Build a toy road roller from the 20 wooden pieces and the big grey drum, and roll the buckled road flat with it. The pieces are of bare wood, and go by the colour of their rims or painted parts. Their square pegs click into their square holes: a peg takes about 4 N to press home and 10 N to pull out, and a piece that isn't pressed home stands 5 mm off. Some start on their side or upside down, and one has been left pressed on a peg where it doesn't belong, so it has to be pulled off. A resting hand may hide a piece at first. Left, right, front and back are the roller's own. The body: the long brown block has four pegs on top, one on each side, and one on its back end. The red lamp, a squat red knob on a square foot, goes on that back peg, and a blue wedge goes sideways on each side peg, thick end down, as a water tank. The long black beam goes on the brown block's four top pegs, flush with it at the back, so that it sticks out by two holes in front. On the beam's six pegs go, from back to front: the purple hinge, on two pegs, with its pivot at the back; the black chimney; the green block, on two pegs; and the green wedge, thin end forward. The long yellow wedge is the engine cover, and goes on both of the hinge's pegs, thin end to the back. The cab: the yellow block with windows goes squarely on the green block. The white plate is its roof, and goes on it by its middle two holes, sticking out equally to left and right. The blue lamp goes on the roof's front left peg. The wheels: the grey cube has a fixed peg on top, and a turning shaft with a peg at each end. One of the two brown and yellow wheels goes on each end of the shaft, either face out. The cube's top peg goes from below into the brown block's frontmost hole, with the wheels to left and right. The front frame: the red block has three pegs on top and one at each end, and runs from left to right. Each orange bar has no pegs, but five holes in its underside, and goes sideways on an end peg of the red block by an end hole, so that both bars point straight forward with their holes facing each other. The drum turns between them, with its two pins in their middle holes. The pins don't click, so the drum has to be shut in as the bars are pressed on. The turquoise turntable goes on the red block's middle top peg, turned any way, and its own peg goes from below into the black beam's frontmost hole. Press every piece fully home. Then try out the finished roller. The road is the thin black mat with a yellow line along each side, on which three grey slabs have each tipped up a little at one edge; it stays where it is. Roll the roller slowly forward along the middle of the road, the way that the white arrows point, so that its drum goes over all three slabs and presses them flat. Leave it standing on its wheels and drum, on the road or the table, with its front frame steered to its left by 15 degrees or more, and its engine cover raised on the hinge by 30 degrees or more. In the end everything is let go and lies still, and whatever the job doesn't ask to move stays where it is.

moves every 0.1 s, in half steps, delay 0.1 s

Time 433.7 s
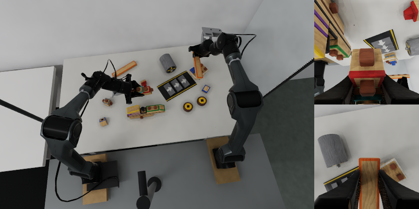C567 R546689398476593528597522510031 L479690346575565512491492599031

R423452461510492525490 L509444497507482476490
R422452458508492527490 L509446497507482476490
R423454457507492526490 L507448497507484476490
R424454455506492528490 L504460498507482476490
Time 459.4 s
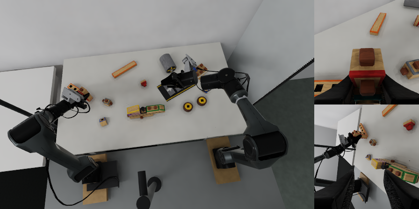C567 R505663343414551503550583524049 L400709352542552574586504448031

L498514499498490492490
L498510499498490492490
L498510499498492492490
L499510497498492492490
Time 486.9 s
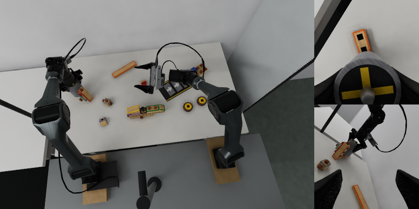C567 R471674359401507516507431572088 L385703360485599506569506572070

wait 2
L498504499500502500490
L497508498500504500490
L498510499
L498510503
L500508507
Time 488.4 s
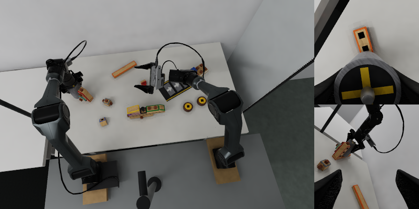C567 R471674359401507516507431572088 L384706359485599506570506572070

L499508504
L500508507
L499508509
L497508512
L497508515
L496508517
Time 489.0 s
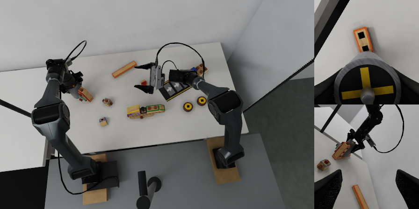C567 R471674359401507516507431572088 L384706359485599506570506571070

L496508517
L496508517
L497508515
L499508512
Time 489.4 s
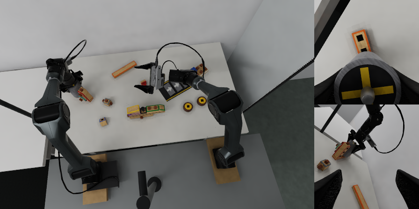C567 R471674359401507516507431572088 L384706360485599507570506572070

L501508510503502499490
L503510507506502502490
L502510504511502502490
L503508502515502503490
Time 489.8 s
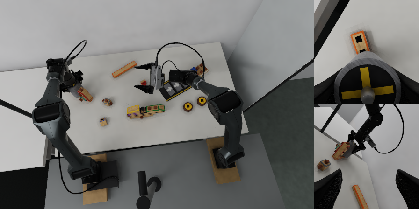C567 R471674359401507516507431572088 L384707360485599508570505571070

L503504502515500503490
L503502502515500503490
L503502502515500503490
L502504504512500503490
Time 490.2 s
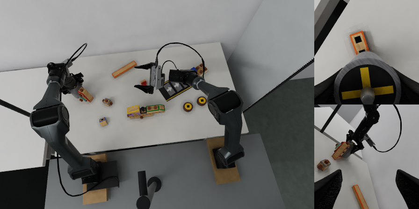C567 R471674359401507516507431572088 L384707359483597515570501571070

L501506506509500501490
L502508508
L501508510
L501506510
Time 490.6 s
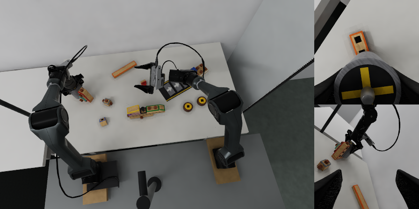C567 R471674359401507516507431572088 L385708358483597517570500571070

L501504510
L501504510
L501504510
L501504510
L501502510
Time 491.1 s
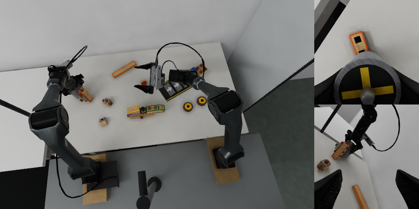C567 R471674359401507516507431572088 L385708359483597517570500571070

L500502507
L500502507
L501502506
L501502503
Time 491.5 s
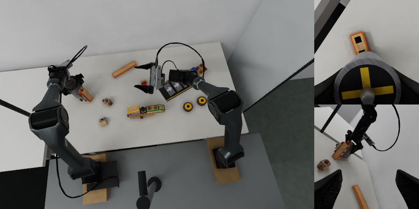C567 R471674359401507516507431572088 L384708359482597518570499571070

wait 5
L500502500
L497502498
hold
L496500499
hold
hold
L497502498499500502519
L497500498499500502519
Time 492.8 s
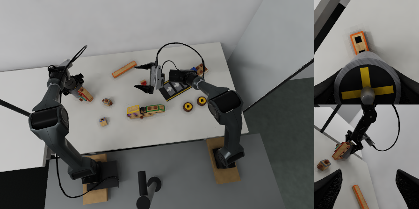C567 R471674359401507516507431572088 L384708359483597519570499571071

L497500498500500500516
L497500498
hold
hold
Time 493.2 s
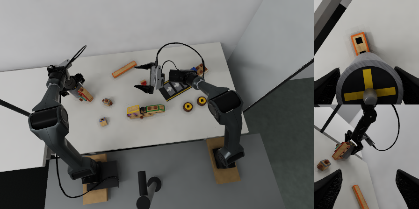C567 R471674359401507516507431572088 L384708359482597519570499572087

hold
L508468496
L513434492
L517408485
L520392480
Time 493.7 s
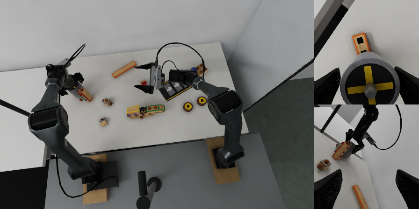C567 R471674359401507516507431572088 L384704359482597518570499572087

L533412486499518497500
L545440494496534495500
L554464502497546493500
L556474506497548493500
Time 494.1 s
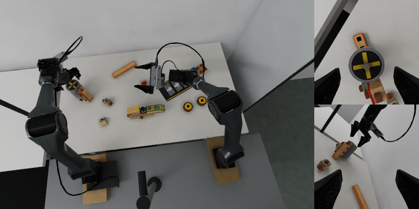C567 R471674359401507516507431572088 L387691358485597520576499564087

L555476508500548493500
L554474509502548494500
L554474509504548493491
L556474510504548493491
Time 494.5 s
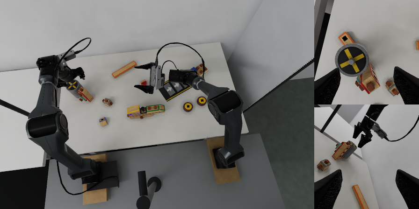C567 R471674359401507516507431572088 L394688359493597522591497542086

L556476513504548493489
L556478513506550494493
L556484517507550493491
L556492520507548493494
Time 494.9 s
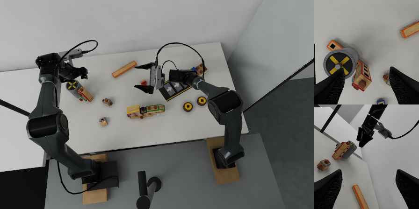C567 R471674359401507516507431572088 L400686362501597525598494517072

L556498525508548491491
L559506527508548491493
L558514531508548491490
L558516536510548492493
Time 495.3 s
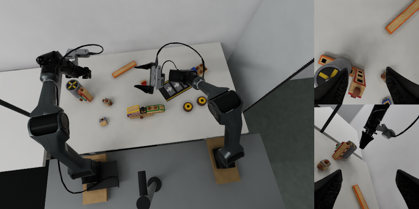C567 R471674359401507516507431572088 L406686365510596527599492490060

L558522543513548492494
L558526546514548490500
L559532549515546491500
L560536551515546491500
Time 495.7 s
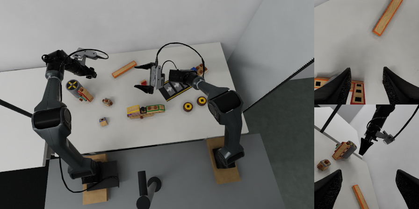C567 R471674359401507516507431572088 L411691371519594527593492464053

L563538554518546490500
L563540554518546490500
L561536550519542489500
L557530545517536489500
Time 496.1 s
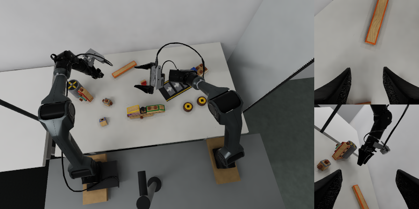C567 R471674359401507516507431572088 L417700378527592527580494440053

L552520537517528489500
L543502526512518489500
L542496520512514489500
L540494519512512489500
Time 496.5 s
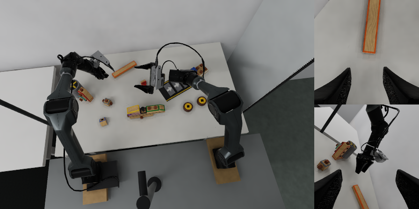C567 R471674359401507516507431572088 L421707383532591527570497428053

L538496518511512491500
L539496516509510489500
L538492515508510488500
L538490515508508488500
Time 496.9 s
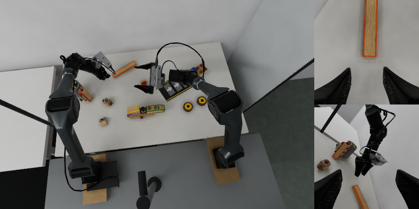C567 R471674359401507516507431572088 L423710385533590528565500424053

L536488514508508488500
L536488514508508488500
L533482512508506488500
L531478508506502487500
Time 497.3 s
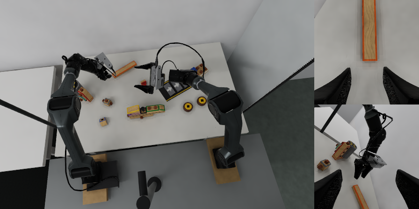C567 R471674359401507516507431572088 L424713386535589528561501421053

L529474507505500489500
L530474505505500489500
L530474505505500489500
L528474504503500488500
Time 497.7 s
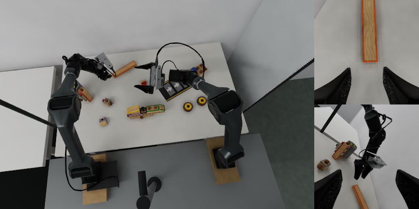C567 R471674359401507516507431572088 L424713386536589528560501420053

L524478504504498491500
L515480503502500494500
L509484501
L504490498
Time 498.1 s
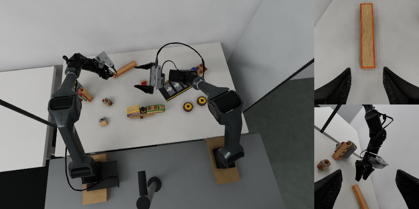C567 R471674359401507516507431572088 L427711388539587530560501420053

L502494497
hold
hold
hold
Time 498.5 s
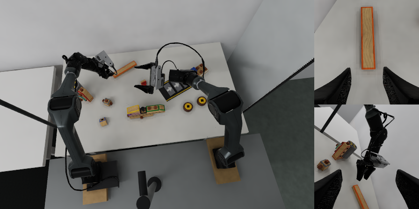C567 R471674359401507516507431572088 L427710388539587531560501420053

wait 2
L507522504
L513540506
L514546507
L512552508
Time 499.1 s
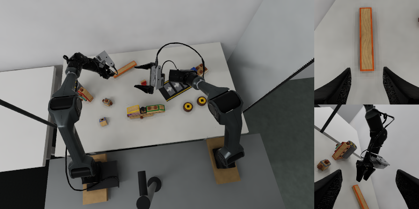C567 R471674359401507516507431572088 L429712388540587530560500420053

L506550509
L504544508
L504538508
L503532507
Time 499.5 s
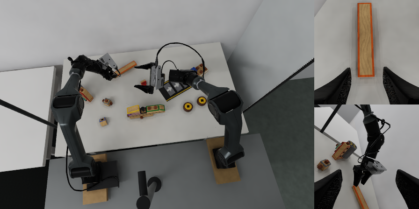C567 R471674359401507516507431572088 L431716389540587530560500420053

L501530506
L501530506
L501530506
L501526506
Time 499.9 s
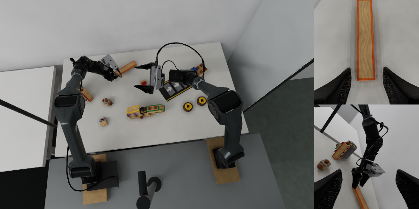C567 R471674359401507516507431572088 L432720389540587530560499420053

L499522504
L501518503
L498516503
L498514503
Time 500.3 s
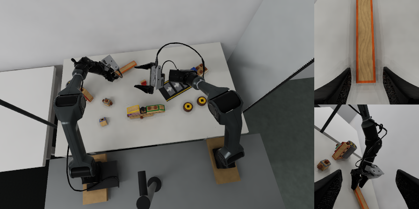C567 R471674359401507516507431572088 L432721389540587529560499420053

L498514503
L498514503
L499510502500500500460
L499506502500500500460
L499502502500500500463
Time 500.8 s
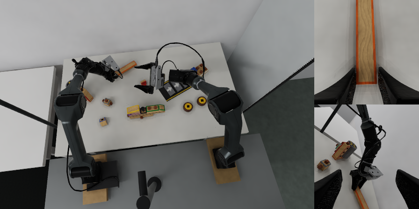C567 R471674359401507516507431572088 L432723390540587529560499420034

L497500501500500500471
L498500499500500500471
L500500500500500500471
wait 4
L499466494498496499490
L499434490496492499490
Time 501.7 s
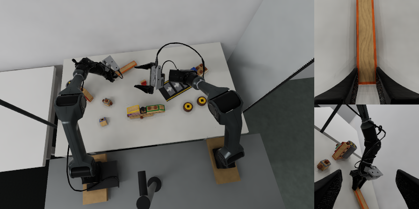C567 R471674359401507516507431572088 L432723390540587530560499420030

L494426477487480501490
L489424469482470505490
L487440462480462506490
L484458458478460507490
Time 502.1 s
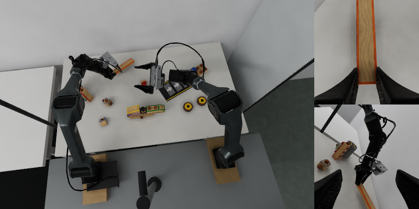C567 R471674359401507516507431572088 L431713387536589528569495428030

L479468455480458508490
L476474456479456510490
L475472457483456511490
L474472459485454512490
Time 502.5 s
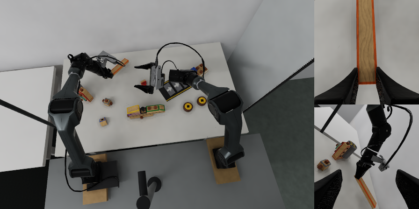C567 R471674359401507516507431572088 L428708381526593525584490447030

L472472460488454511490
L469474460490454512490
L466474461491454513490
L465474462493454514490
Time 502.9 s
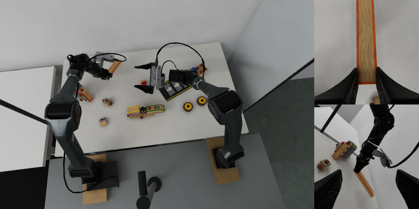C567 R471674359401507516507431572088 L425704374516596523595491471030

L462474463496454517490
L459474464498454518490
L458474465501454517490
L457474467502454518490
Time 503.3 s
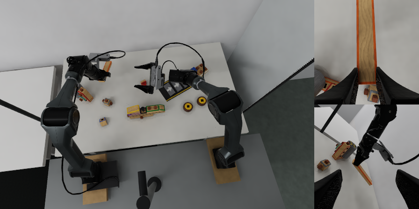C567 R471674359401507516507431572088 L422699369505597523600496497030

L454474467505454518490
L453472469505456518490
L450472470507456519490
L451472472508456520490
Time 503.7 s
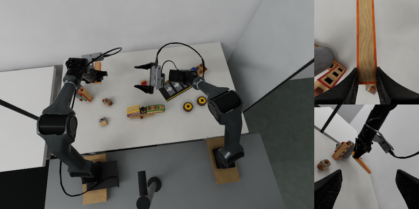C567 R471674359401507516507431572088 L418694363494597525597500524030

L451472472511456519490
L448472473513456520490
L447472475516458520490
L447472475516458520490
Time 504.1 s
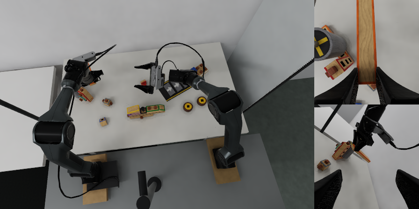C567 R471674359401507516507431572088 L413688358483595528588502548030

L446474476517460521490
L447476479519460522490
L446482481522460522490
L444484483523462523490
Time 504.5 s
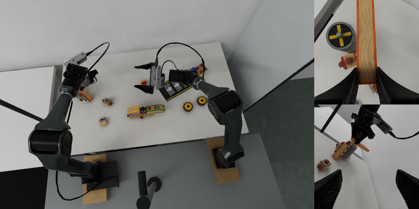C567 R471674359401507516507431572088 L408684353471591531571498571030

L448492487525468521490
L453496495523474520490
L458502501520480520490
L462506504517486518490
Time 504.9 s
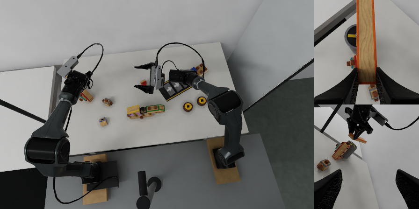C567 R471674359401507516507431572088 L405683350463586534557492582030

L466508504516490520490
L468510505514492519490
L471514507511496519490
L473516508507500519490
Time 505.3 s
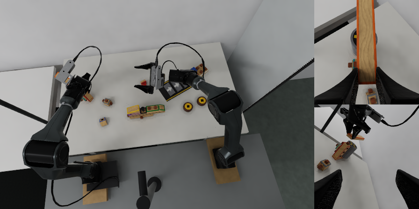C567 R471674359401507516507431572088 L403685348458583538548485587030

L476516511502504518490
L476516511502506518490
L477516509502506518490
L477518509500506519490
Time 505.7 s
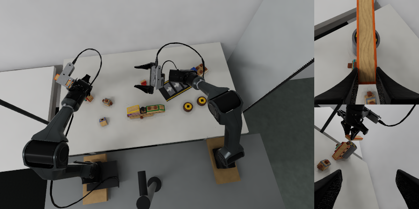C567 R471674359401507516507431572088 L402688348457581539545481587030

L479514510500506519490
L481508511498508518490
L481506511497508519490
L479506510495508518490
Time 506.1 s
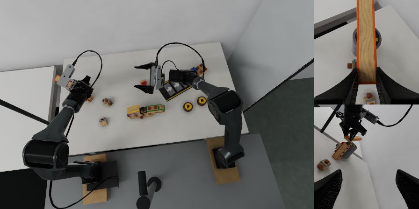C567 R471674359401507516507431572088 L402689348457581541544479588030

L479506510495508518490
L479506510495508518490
L480504508495508518490
L484502506496506514490
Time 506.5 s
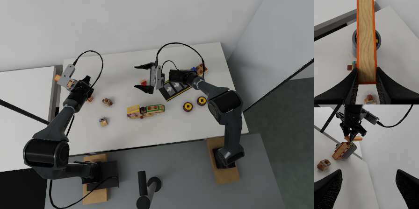C567 R471674359401507516507431572088 L401690348454579540546482587030

L489498505498504511490
L493498503498502506490
L496498502
hold
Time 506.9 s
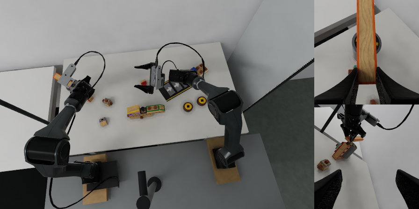C567 R471674359401507516507431572088 L400690349452578540548485586030

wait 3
L502500501
L503504502
L502508501
L502510501
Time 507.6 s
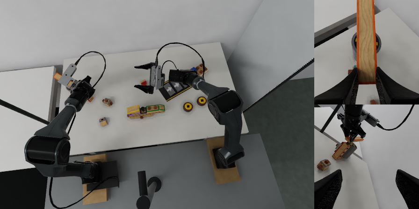C567 R471674359401507516507431572088 L400690349452578540548485586030

L500510500
L499512497
L501514496
L501514496
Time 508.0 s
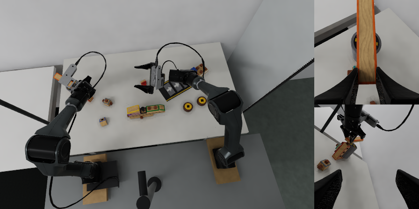C567 R471674359401507516507431572088 L400691349452578540548485586030

L501514496
L501512496
L501510496
L501508496
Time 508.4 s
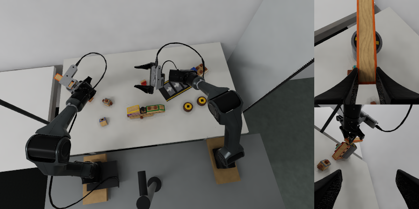C567 R471674359401507516507431572088 L400692349452577541548485586030

L501506496
L501506496
L501506496
L501506496
L501506496
L499506497
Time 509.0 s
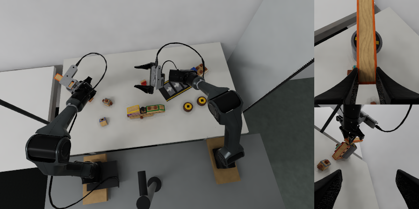C567 R471674359401507516507431572088 L400692349451577541548485586030

L499506497
L501504496
L501504496
L499504497
L499504497
L499504497
L499504497
L499504497
L499500502
L497498505
L497498508
L496498509
L498498513
L497498515
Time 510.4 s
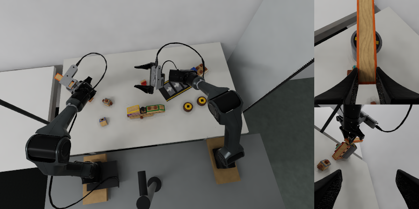C567 R471674359401507516507431572088 L400692350452577541549485586031

L497500515
L496500514
L494500513
L493502510497498498490
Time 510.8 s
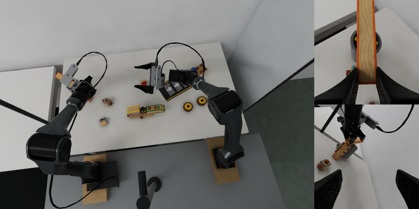C567 R471674359401507516507431572088 L400692351452578541549485586031

L492504509491498496490
L493506510484498495490
L494508506480498494490
L494510501476498493490
